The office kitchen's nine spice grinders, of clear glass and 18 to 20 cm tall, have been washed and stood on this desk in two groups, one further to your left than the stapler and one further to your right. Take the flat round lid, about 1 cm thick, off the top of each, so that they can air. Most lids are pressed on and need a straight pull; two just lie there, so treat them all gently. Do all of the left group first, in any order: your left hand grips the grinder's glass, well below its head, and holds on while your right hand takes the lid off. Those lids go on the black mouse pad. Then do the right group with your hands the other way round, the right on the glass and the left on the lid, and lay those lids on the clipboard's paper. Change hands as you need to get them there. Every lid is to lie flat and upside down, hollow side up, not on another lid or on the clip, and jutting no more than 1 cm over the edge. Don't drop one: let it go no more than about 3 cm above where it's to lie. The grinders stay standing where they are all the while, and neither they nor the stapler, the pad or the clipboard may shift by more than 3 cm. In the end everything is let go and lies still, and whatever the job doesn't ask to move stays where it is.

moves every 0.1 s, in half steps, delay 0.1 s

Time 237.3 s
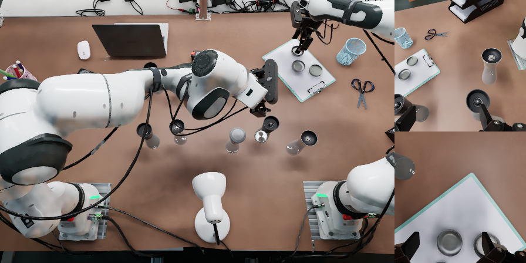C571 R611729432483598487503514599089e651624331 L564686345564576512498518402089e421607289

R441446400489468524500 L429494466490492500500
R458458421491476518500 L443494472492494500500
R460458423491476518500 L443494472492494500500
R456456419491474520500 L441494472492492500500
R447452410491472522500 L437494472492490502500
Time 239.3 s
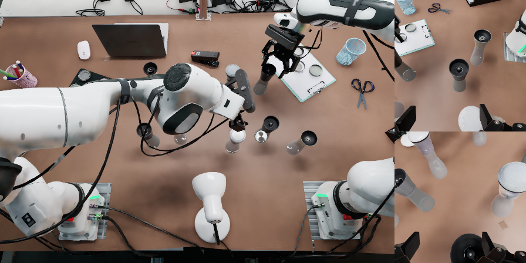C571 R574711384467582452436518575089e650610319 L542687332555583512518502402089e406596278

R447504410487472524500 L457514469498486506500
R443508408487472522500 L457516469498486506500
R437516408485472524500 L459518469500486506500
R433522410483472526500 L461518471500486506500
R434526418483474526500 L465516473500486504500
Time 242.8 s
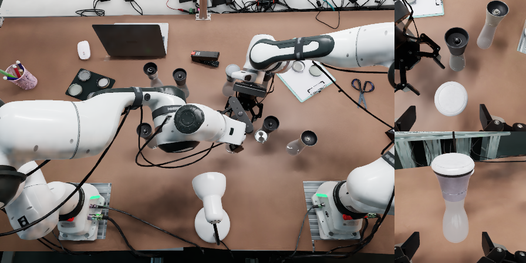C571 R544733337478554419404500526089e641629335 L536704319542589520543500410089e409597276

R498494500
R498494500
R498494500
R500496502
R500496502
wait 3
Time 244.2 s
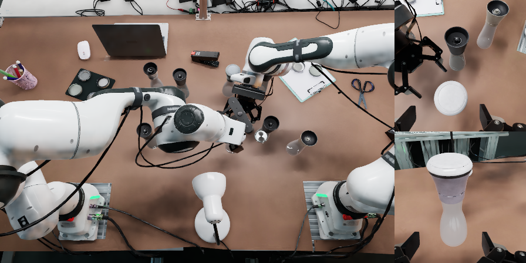C571 R543735333477554419404500527089e641629335 L536704319542589520544500410089e409597276

R486540434 L524544511
R486538440 L530554515
R488534448 L533558519
R489530454 L537556519
R491522466 L539548517
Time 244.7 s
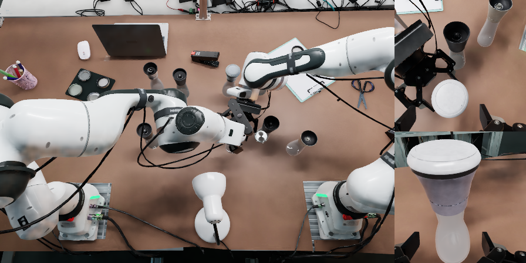C571 R540742323478555419404500527089e639629335 L537710320542589519544499410089e411598278

R491516476 L539538517
R493512482 L536528515
R492508486 L532522515
R492508488 L528518513
R492508488 L526516513
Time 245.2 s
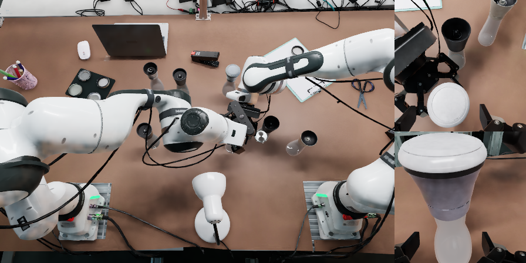C571 R540743321478555419404501527089e638629335 L539714321542589519544498410089e415600280

R492508488498500502460 L524516513
R494506488498500502460 L524516513
R496504492498500502460 L522516513
R498502496500500500460 L522516511
R498498500500500500460 L522514509
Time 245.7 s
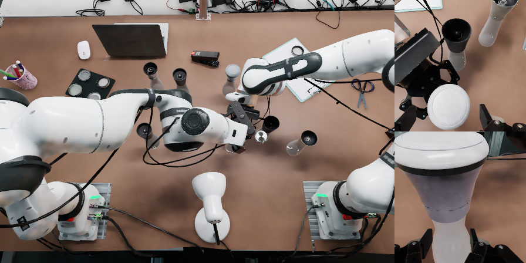C571 R539745319477554419404500527051e638630336 L540715321542589520544499410089e416601281

R500498500500500500460 L518512507
R500498500500500500460 L510506504
R500498500500500500460
L498496500
L494492500
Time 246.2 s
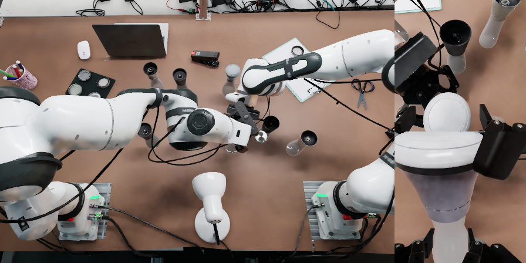C571 R539745319477554419404500527051e638630336 L543717322542589520543500410089e419603282

L494494498
L492494498
L492494498
L492494498
L492494498502500500460
L492494498502500500460
L492496498500500500460
L492496498500500500460
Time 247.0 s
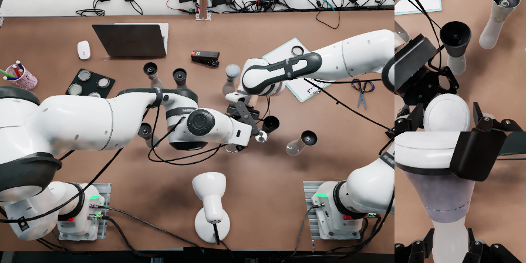C571 R539745319477554419404500527051e638630336 L543717322542588520543500410068e419603282

L492498498500500500460
L492500498500500500460
L494500498500500500460
L494500500
R504500502 L494500500
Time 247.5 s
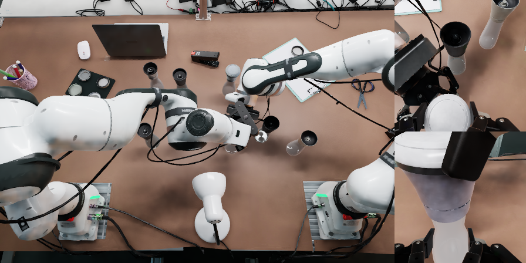C571 R539744319477554419404500527051e638630336 L542716322543588520543500410064e418603282

R504500502 L496500500
R504500502
R504504502
R504506502 L496498500
R504506502 L498496500
R504506502 L498492500
R504506502 L498490500
R504506502 L498486500
R504506502 L498480500
R504506502 L498476500
R504506502 L498468502
R504506502 L500462502
R504506502 L500462500
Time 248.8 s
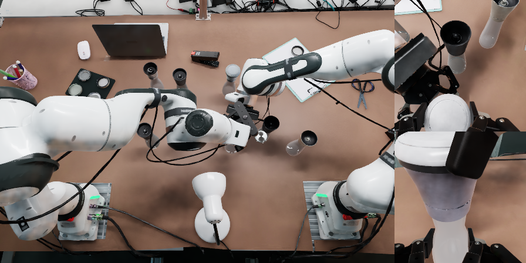C571 R538744319477554419404500527051e638630336 L542716322542588520543500410064e417602281

R506506500 L502456500
R504506500 L502456500
R502506498 L502470498
R502506498 L506482494
R500506498 L508490494
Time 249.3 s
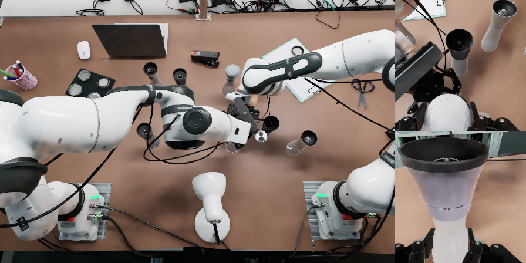C571 R539744319477553419404500527050e639631336 L541709323542588523544502410064e415600280

R500506498 L512496494
R500506498 L512500494
R500506498 L512500496
R500506498 L512500496
R500506498 L512500496
R500506498 L512500496
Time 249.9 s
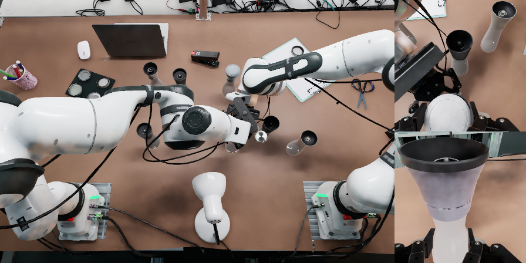C571 R539744319477553419404500527050e639631336 L540708322542588522545501411064e414599279

R500506498 L512500498
R500506498 L512500502
R500506498 L512500504
R500506498 L510502504
R500506498 L510504502
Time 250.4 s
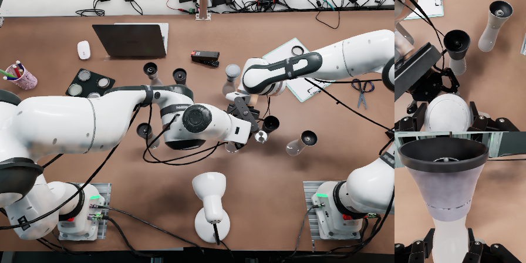C571 R539744319477553419404500527050e639631336 L541708322542588521543500410064e414599279

R500506498 L508506500
R500506498 L508508500
R500506498 L508508500
R500506498 L506508500
R500506498 L506506500
R500506498
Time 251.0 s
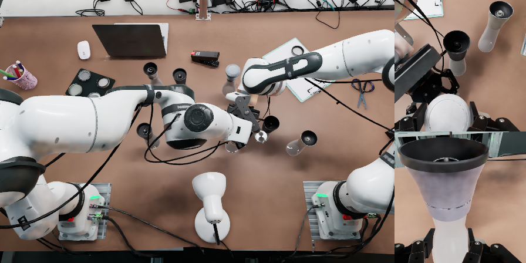C571 R539744319477553419404500527050e639631336 L542708322542588520543500410064e414600280

R500506498
R500506498
R500506498 L500496500
R500506498
R500506498
R500506498502498498539 L498494500
R500506498502498498539 L498490500504502500490
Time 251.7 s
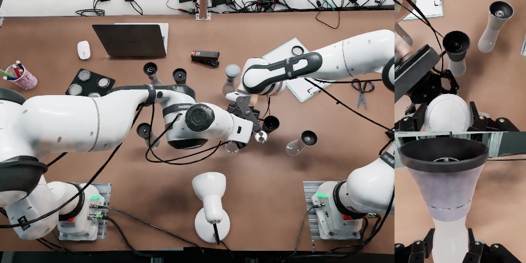C571 R539744319477553419404500527050e639631336 L542708322542588520543500410064e415600280

R506494516502498498539 L498484500
R509478534502498500531 L498482502506504500490
R510456556502498500519 L498472506512506500490
R512438574502498502507 L498464510518508503490
R513424582500500502500 L499456518524512503490
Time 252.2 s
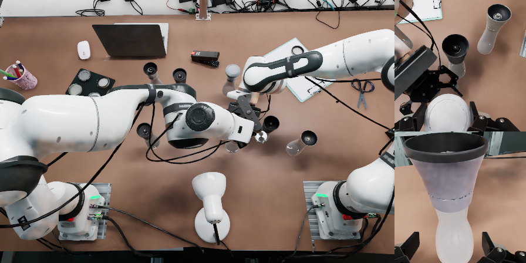C571 R541744324477553418404501527089e640631337 L544706323543588521541502409064e415600280

R515414583498500504500 L499452524528514503490
R516406577496502506500 L497450532532514503490
R512400570494502508500 L497450538534514503490
R506394564492504510500 L499452540536514503490
R502390560490504512500 L503452542536514501490
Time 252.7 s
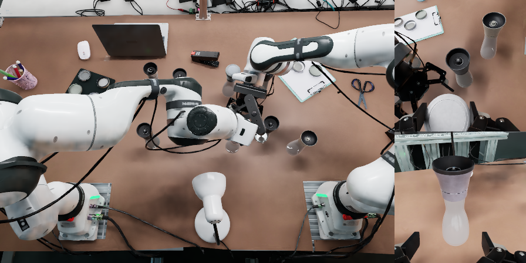C571 R545734337476550417404500528089e642631337 L546700327545584530530517406064e415600280

R495406544492506510500 L499462530528508501490
R491402542488506514500 L503462530528510501490
R491396542486508516500 L507462532532512499490
R491404536486508514500 L507466530528510499490
R497398542481508517500 L511466532532514499490
